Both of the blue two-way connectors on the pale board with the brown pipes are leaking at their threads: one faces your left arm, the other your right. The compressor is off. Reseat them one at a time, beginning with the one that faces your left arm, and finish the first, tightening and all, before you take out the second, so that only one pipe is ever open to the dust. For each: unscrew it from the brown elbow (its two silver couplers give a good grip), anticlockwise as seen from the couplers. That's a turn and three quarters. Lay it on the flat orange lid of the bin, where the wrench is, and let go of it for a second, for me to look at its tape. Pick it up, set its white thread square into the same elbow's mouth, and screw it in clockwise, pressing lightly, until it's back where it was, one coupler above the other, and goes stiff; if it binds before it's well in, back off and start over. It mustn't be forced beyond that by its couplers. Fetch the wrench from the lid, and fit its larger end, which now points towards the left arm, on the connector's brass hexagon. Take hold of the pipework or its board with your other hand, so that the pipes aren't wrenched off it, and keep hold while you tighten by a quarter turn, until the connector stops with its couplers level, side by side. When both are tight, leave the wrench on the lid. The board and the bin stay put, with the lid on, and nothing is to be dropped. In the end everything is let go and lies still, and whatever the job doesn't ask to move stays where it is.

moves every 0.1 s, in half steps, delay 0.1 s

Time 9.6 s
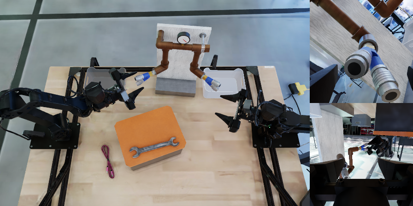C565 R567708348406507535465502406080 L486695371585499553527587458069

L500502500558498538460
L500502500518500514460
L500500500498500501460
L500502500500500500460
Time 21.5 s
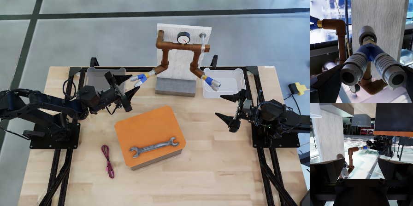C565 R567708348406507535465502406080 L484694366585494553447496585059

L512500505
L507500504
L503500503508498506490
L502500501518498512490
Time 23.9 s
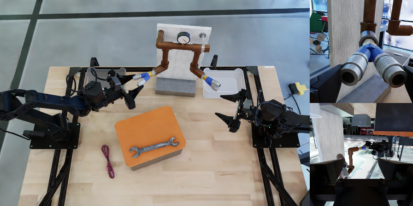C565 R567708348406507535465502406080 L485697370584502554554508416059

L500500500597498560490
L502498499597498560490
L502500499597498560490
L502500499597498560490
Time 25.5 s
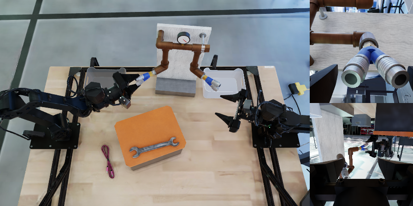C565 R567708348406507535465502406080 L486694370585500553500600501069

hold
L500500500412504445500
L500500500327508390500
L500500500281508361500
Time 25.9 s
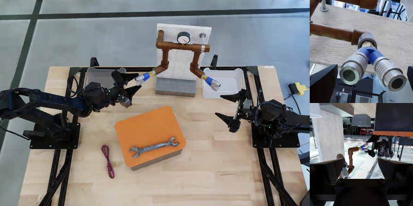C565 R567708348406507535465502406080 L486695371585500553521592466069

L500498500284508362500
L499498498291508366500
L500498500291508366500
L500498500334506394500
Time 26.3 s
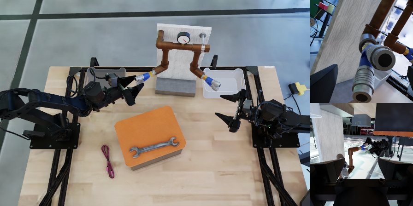C565 R567708348406507535465502406080 L486697370584499554543440432069

L500498500376506420500
L499502498440502463460
L500500500480500487460
L500500500502500499460
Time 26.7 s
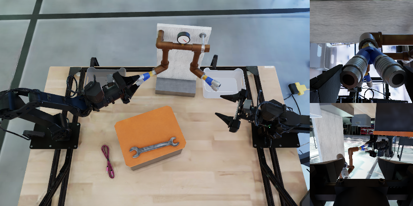C565 R567708348406507535465502406080 L487697368584499554502400495059

L500500500500500500460
L500500500500500500460
L500500500520500513490
L500500500540498526490
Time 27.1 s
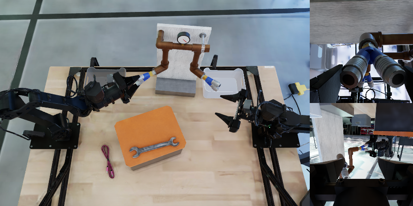C565 R567708348406507535465502406080 L487697368584499554504400492059

L501500502573496546490
L502498501593496560490
L502500499603496565490
L502500501603496565490
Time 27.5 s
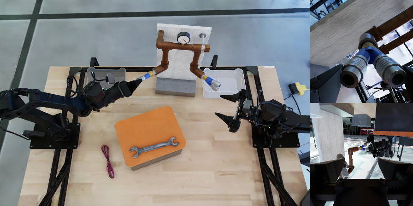C565 R567708348406507535465502406080 L487698369584499554534424445059

L501500502601496566490
L502498501603496565490
L502498499603496565490
L502498499603496565490
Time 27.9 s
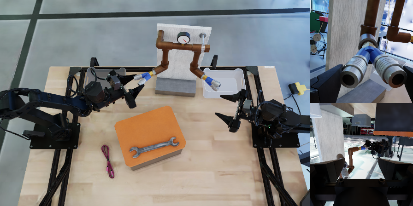C565 R567708348406507535465502406080 L486697370584499554554499416059

L502498501602496563490
L501498502602496563490
L501500502603496565490
L502500499601496566490
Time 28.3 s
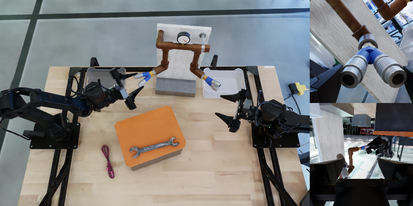C565 R567708348406507535465502406080 L486696371585499553536574444059

L502500499592496558490
L502498499582496550490
L502500499545498529514
L500500500515500510512
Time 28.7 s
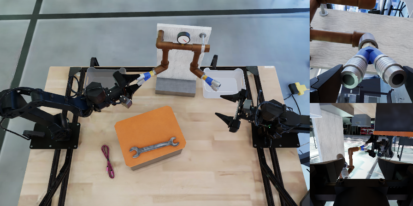C565 R567708348406507535465502406080 L487695371585499553502600499059

L500500500498500501511
hold
hold
hold
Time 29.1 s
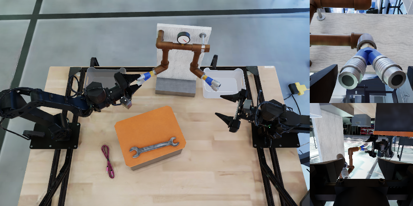C565 R567708348406507535465502406080 L487695370585500553499600501069

L500498500414504443500
L500498500326508388500
L500500500281510361500
L500500500284510364500
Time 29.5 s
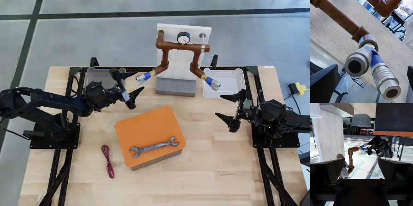C565 R567708348406507535465502406080 L486696371585499553542562434069

L500502500287510365500
L500500500289508367500
L500500500335506396500
L500502500375504422500
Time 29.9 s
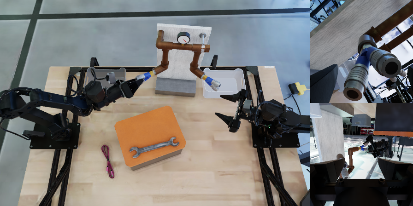C565 R567708348406507535465502406080 L487697370584499554526413457069

L500502500440502463460
L500500500480502487460
L498502501502500501460
L500500500500500500460
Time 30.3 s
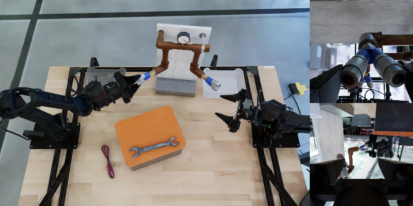C565 R567708348406507535465502406080 L488697369584499554502400495058

L500500500500500500460
hold
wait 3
L500500500523498515490
L500500500545498529490
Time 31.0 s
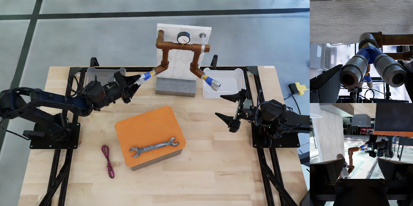C565 R567708348406507535465502406080 L488697369584499554503400493058

L501500502580496551490
L502500499603496565490
L502502501613496573490
L502500501613496573490
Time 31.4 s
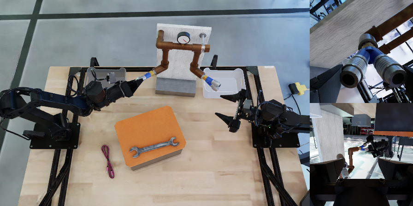C565 R567708348406507535465502406080 L487698370584499554536427442058

L502498499613496571490
L502498499613494571490
L501500502613494571490
L501500502613496571490
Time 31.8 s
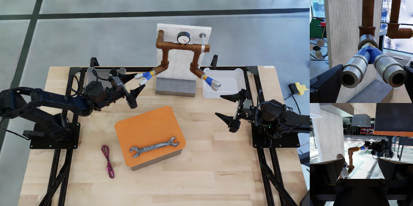C565 R567708348406507535465502406080 L487697371584499554553512416058

L502498499613496573490
L502500499613496573490
L502500499608496568490
L502500499603496565490
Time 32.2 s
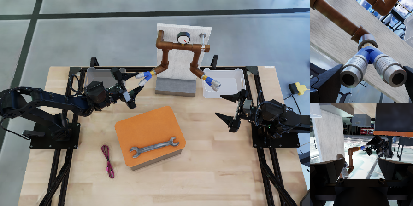C565 R567708348406507535465502406080 L487696371585499553526587459058

L502500499573496546490
L502498499548498530490
L500500500520500513515
L500500500505500505515
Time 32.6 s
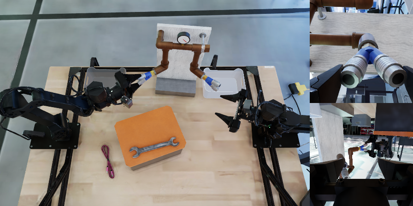C565 R567708348406507535465502406080 L488695371585500553498600503059

L502500499500500500513
hold
hold
hold
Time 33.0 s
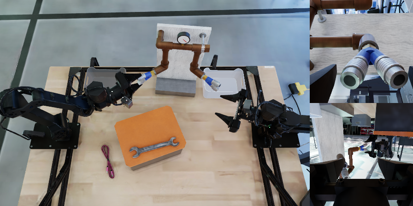C565 R567708348406507535465502406080 L488695371585500553498600505071

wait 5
L491500496
L483502490
L478508467485506504500
L478510444472510505500
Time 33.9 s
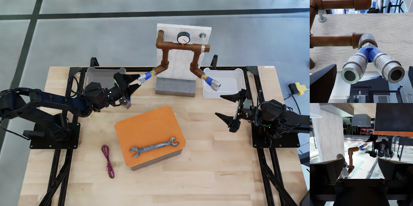C565 R567708348406507535465502406080 L486694369585500553497600504071

L517520425440512516500
L558522416416514525500
L566522407406506534493
L555524404407498538493
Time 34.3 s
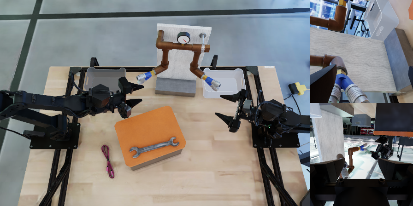C565 R567708348406507535465502406080 L491699355586533539483591461071

L543526401413484547488
L537528401417476554492
L534526395427462557488
L530526396432452562492
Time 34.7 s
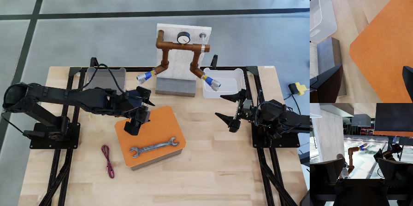C565 R567708348406507535465502406080 L500704335563576517469545416058

L524522400444440561488
L524518404454432558492
L515528417470432550494
L506536432481434543500
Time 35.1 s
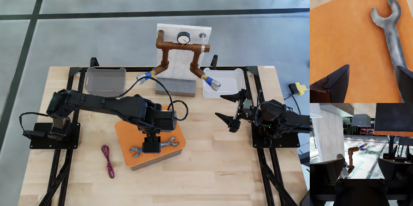C565 R567708348406507535465502406080 L504709315523597504501504400045

L502532460490460525500
L500524484497484511500
L501512496
hold
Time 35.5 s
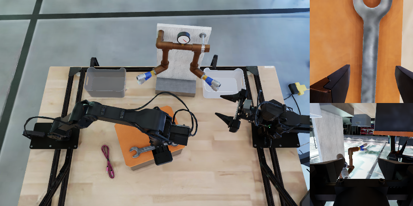C565 R567708348406507535465502406080 L505715307506600502525500403044

hold
hold
L501510502
L499522502
L499524502500500500490
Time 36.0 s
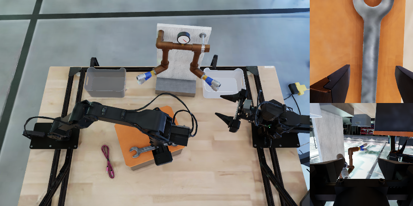C565 R567708348406507535465502406080 L504717307506600502525500403044

L500518500500500500491
L502508499500500500460
L499502498500500500464
L500500500500500500478
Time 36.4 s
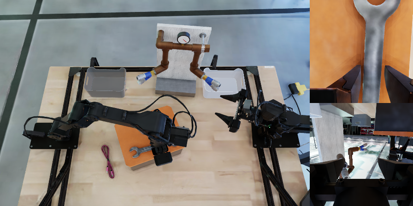C565 R567708348406507535465502406080 L505720308506600502525500403020

L500500500500500500484
L500500500500500500484
L500500500500500500484
L500492500
L500484500
L502458516498494492490
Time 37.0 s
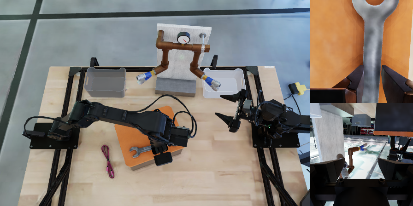C565 R567708348406507535465502406080 L505719308506600502525500403018

L505436532496490485490
L503418565493480469490
L501414587491474459490
L499418602493470452490
